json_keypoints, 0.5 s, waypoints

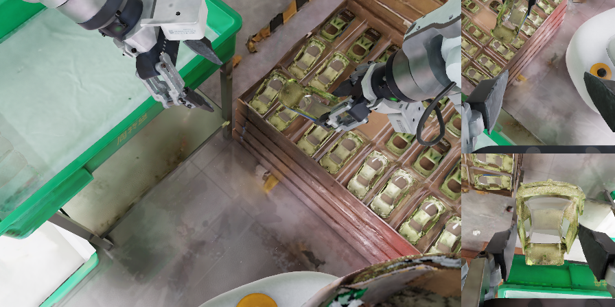R 377 -198 600, 32 27 -91, -64 77 0, 55. L 408 -18 731, -25 -52 -82, -91 42 0, 70. Camera 136 52 1213, 33 -12 -94, -33 -94 0
{"right": {"points": [339.4, -229.8, 708.8, 401.4, -226.6, 599.5, 353.5, -168.9, 599.7]}, "left": {"points": [437.4, 44.7, 828.9, 366.8, 1.3, 731.0, 448.6, -37.0, 730.7]}}

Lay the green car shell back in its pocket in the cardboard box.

{"right": {"points": [359.0, -293.4, 600.6, 406.7, -304.3, 489.8, 403.1, -270.8, 490.0]}, "left": {"points": [437.6, 44.5, 828.0, 367.2, 1.4, 730.0, 448.6, -36.8, 729.5]}}
